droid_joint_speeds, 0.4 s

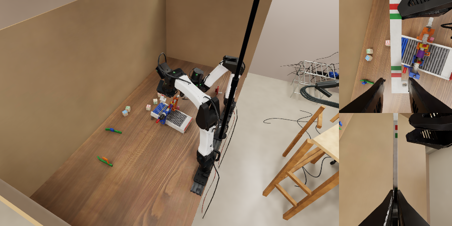R joints 14 89 32 71 -30 -104, 380 -64 282, 69 70 20, -39 12 91, 6. L joints -26 96 104 -66 8 52, 361 48 297, 42 -37 -83, -90 -24 -35, 33. Camera -65 832 1046, 31 -62 -72, -90 -44 0

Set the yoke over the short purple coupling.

[0.00, 0.00, 0.00, 0.00, 0.00, 0.00, 1.00, -0.02, 0.05, -0.11, 0.16, -0.05, -0.06, 0.63]
